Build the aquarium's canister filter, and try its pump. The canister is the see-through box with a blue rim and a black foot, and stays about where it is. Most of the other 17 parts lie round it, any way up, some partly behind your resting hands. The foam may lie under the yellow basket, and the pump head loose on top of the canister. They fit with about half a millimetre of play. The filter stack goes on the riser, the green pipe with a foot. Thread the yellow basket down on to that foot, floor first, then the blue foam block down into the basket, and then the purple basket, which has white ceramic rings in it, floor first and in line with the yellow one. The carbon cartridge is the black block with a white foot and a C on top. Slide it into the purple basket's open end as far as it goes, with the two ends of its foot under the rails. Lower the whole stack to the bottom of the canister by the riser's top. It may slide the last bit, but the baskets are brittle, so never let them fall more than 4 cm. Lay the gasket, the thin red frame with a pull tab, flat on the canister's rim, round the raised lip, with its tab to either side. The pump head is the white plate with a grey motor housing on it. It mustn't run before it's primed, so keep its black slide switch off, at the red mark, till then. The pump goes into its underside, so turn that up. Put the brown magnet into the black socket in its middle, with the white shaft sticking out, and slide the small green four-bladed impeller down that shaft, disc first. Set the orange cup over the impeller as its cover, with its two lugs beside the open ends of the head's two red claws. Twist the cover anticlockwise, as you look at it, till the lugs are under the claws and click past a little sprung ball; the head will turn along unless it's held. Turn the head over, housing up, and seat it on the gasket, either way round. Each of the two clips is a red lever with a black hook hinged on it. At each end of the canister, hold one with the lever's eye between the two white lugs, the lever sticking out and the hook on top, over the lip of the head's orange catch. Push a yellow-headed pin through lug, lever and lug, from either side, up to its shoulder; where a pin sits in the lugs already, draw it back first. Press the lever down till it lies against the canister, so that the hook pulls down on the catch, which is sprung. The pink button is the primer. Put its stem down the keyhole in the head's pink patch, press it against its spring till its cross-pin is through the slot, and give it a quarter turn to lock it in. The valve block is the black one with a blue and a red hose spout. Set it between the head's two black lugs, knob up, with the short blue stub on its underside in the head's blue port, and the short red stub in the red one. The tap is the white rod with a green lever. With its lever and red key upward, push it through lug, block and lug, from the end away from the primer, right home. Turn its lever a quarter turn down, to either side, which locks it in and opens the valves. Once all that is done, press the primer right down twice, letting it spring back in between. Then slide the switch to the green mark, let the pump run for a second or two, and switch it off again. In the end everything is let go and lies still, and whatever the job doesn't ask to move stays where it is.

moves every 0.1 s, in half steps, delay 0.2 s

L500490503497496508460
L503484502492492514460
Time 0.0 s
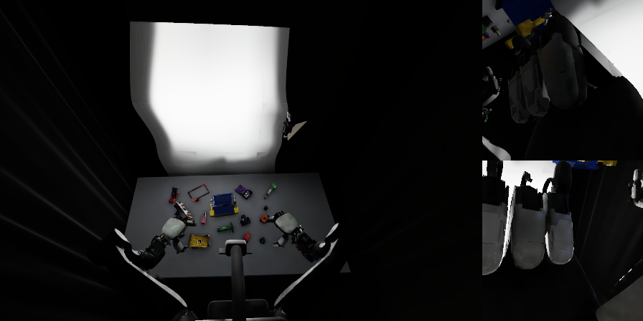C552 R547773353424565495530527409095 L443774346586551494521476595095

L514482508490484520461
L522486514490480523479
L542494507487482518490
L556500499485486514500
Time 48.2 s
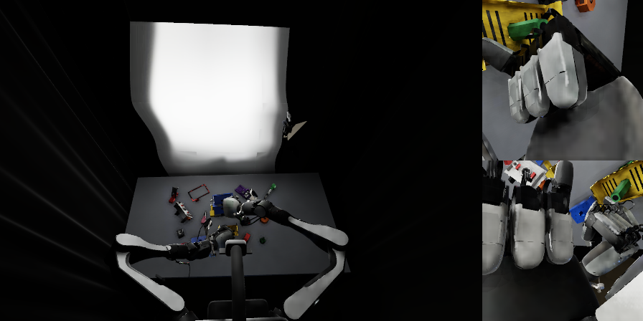C552 R505753376519596523597484484090 L478786352487597520598509519002

L503516500
L504516498
L501516498
L501516498498500503500
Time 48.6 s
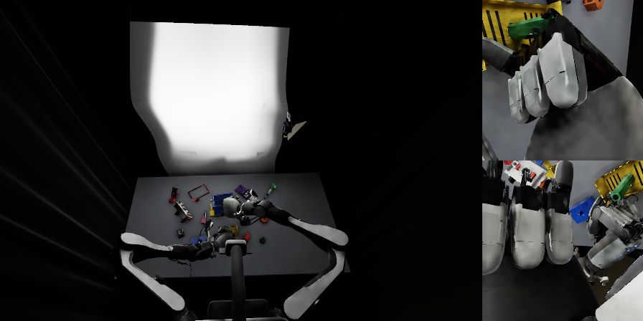C552 R505753376519596523597484484090 L478790352486597520598510519002

L501516498
L501512498
L501506498
hold
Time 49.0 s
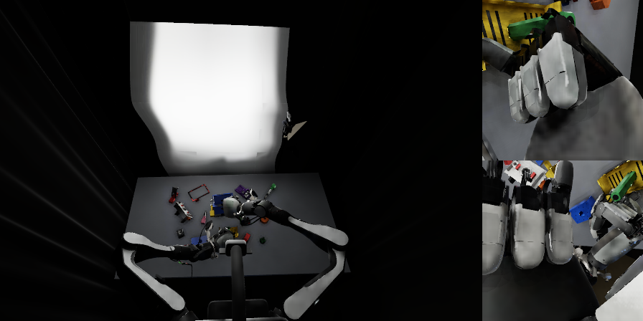C552 R505753376519596523597484484090 L478793352485597520597511519002

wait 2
L498502499499500502517
L500502500500500500517
L501500498498500499512
L500500500500500500508
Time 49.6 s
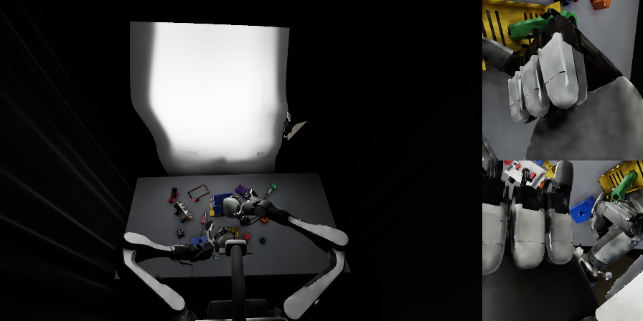C552 R505753376519596523597484484090 L478793352485597520597511519005

L499498502502500501506
L500498500500500500505
hold
hold
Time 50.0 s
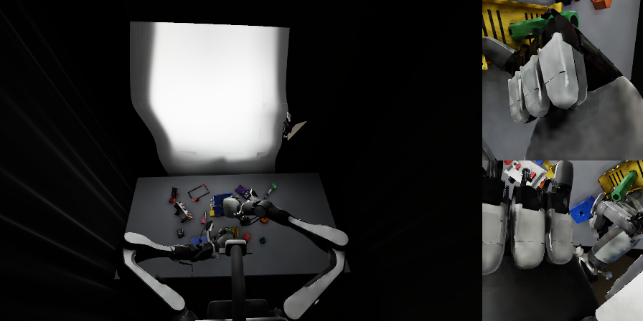C552 R505753376519596523597484484090 L478794352485597520597512520011

hold
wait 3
L503478500
L504456501501500498500
L504442501499492492500
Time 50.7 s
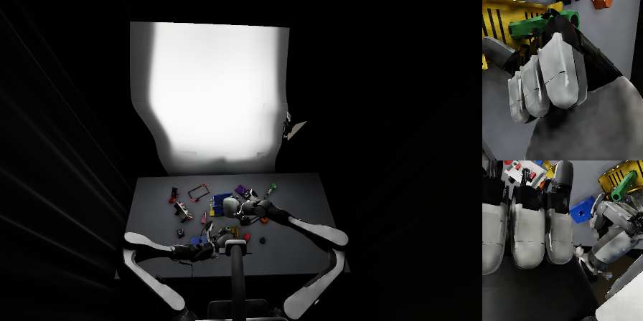C552 R505753376519596523597484484090 L478793352484597519597512519012

L502442501497484488500
L497456498495476484500
L494466495495472481500
L482480491492470481540
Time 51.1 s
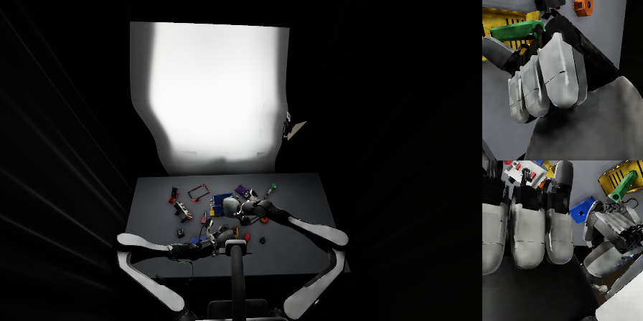C552 R505753376519596523597484484090 L480784352489598518597507525012

L471490488492468481540
L455496486492466481540
L446498485495466481534
L440498482497466480525
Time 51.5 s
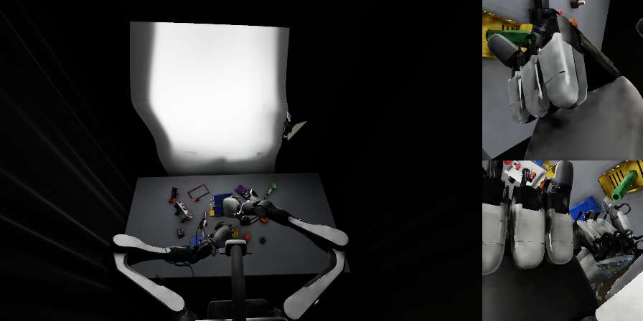C552 R505753376519596523597484484090 L476780350499599511590496544038

L436500482497466480517
L435500480496468482510
L432498481496468482507
L435498480497466480505
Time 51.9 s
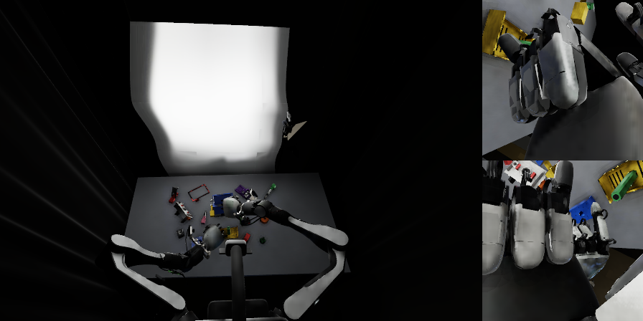C552 R505753376519596523597484484090 L466781346512599507576486564062

L433500479496466482500
L433502479495466481500
L432502481495466481500
L430500482496466482500
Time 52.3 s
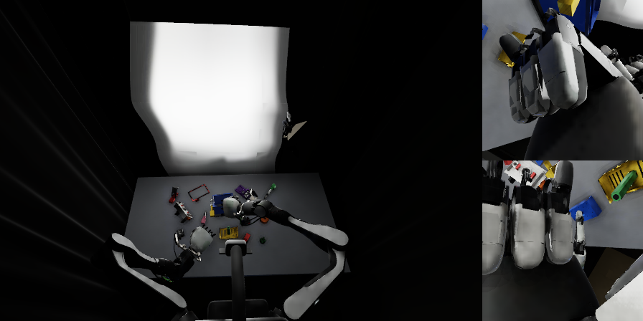C552 R505753376519596523597484484090 L454782341525597507557480580064

L439500481496470485500
L458500489497480490500
L468502493497480490500
L470504493498480489500
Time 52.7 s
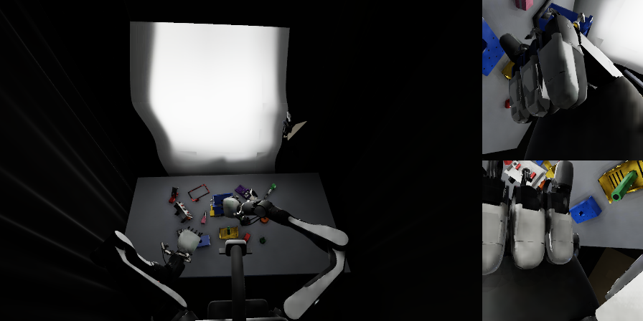C552 R505753376519596523597484484090 L443783337535593509537477590064

L468504493497480490500
L478504496498488493500
L485506496499486492500
L485508496498480489500
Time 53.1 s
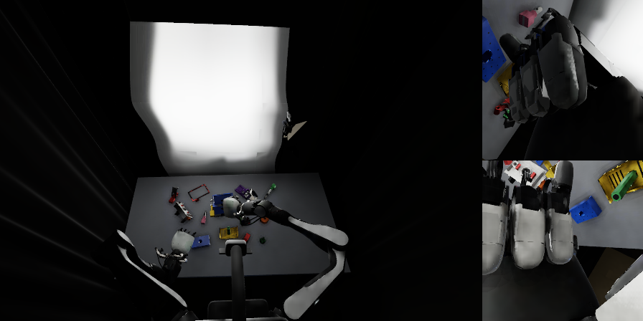C552 R505753376519596523597484484090 L438783335542590512523477594064

L485510496497478488500
L492508497498486493500
L497510500497484490500
L502514501496478485500
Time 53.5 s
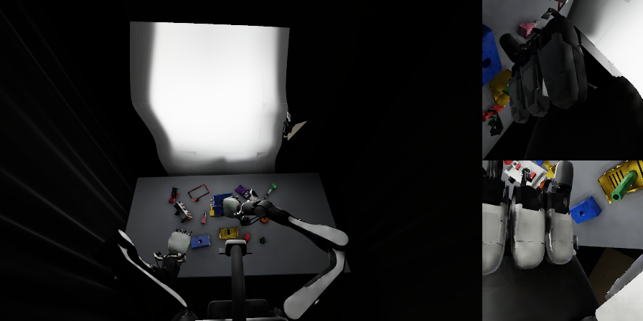C552 R505753376519596523597484484090 L435784335546587516511477597064

L502514501495478486500
L502508501498488493500
hold
hold
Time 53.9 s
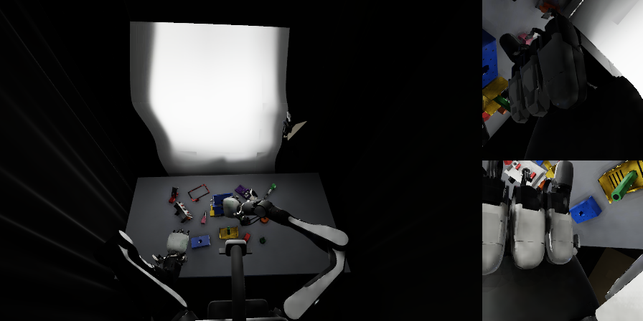C552 R505753376519596523597484484090 L435786335550584519498479598064

hold
L510502507493494500500
L519502515486490502500
L532504524479486501500
L537506531476482499500
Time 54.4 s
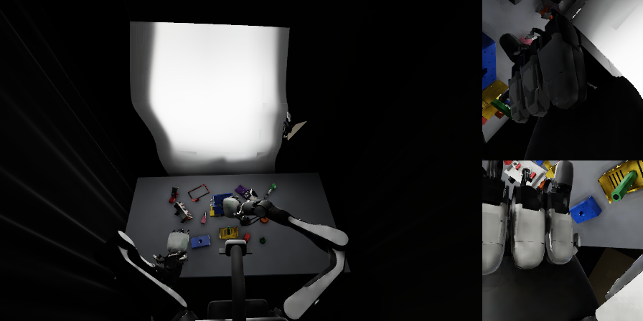C552 R505753376519596523597484484090 L436787337549585518494482598064

L526504522484486495500
L528508513486490495500
L524514511486490499500
L532512514488492496500
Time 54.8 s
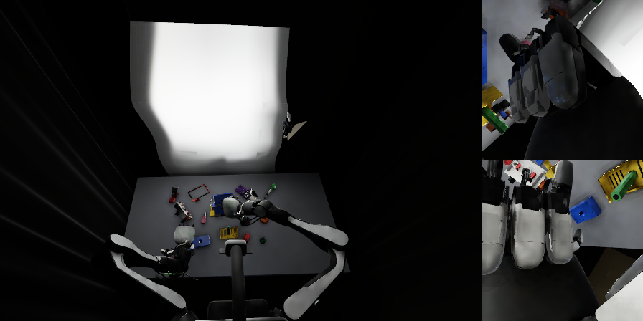C552 R505753376519596523597484484090 L441787341548587513486493599064

L527510508491494496500
L513514502494498498500
L507516500
L504516498
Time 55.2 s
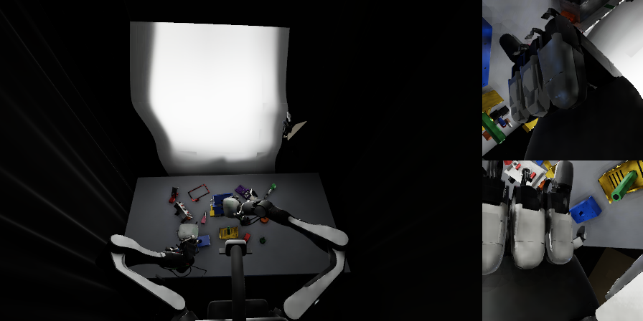C552 R505753376519596523597484484090 L446789343548587509481500598064

L504516498
L504518498
L504516501
L503510500500500500460
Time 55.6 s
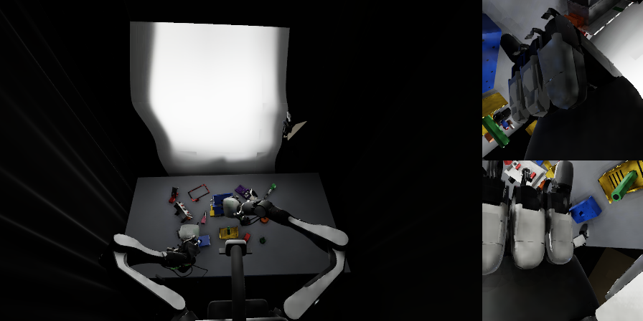C552 R505753376519596523597484484090 L447792343549587508481501598064

L503504500500500500460
L500502500502500501460
L498500499502500501460
L498500499500500500460
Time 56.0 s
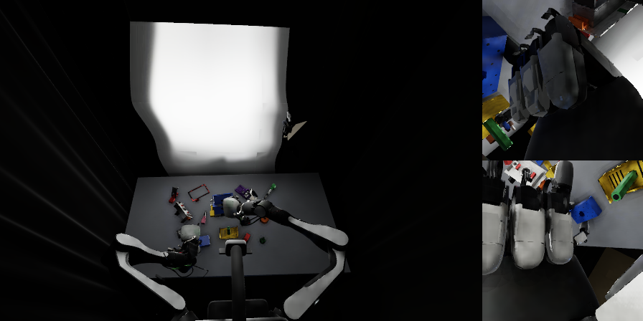C552 R505753376519596523597484484090 L447794343549587509481501598050

L498502499499500502460
hold
hold
hold
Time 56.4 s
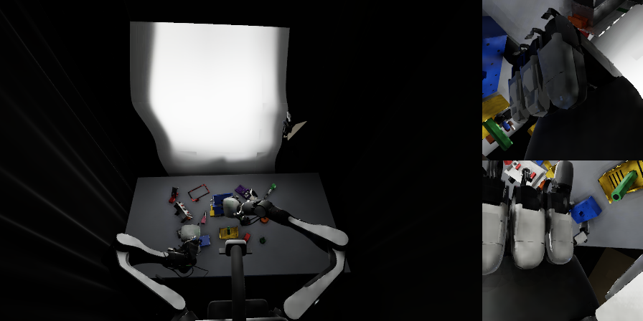C552 R505753376519596523597484484090 L447793343548587509481501598050

hold
R496480505495500496500 L503472500
R494458511492498491500 L504444501
R492446534491498486500 L504424505
R489448552489498482500 L506416509502500497490
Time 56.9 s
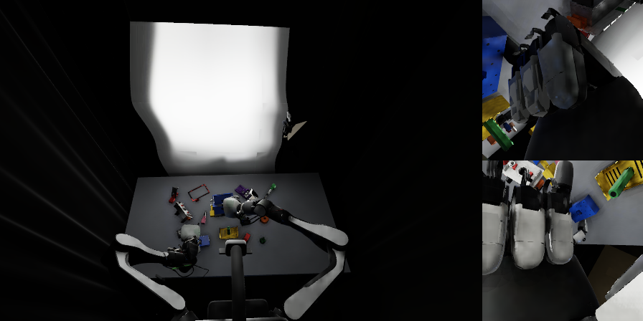C552 R506751376522596518597480484090 L447790343547588507481502598050

R489460552488498483500 L504426508
R484482548485498481500 L520434510504500495490
R482502547480498477500 L536438515502502497490
R483506532485498484500 L533456513
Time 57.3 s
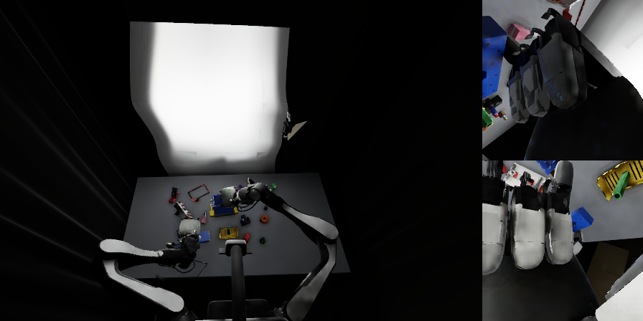C552 R505744385533594511594468487090 L449777345547588508481501598050

R485502514493500492500 L545470517
R489498502 L557478521501502498490
R496498499 L565478524504504495490
L570482523502504494490
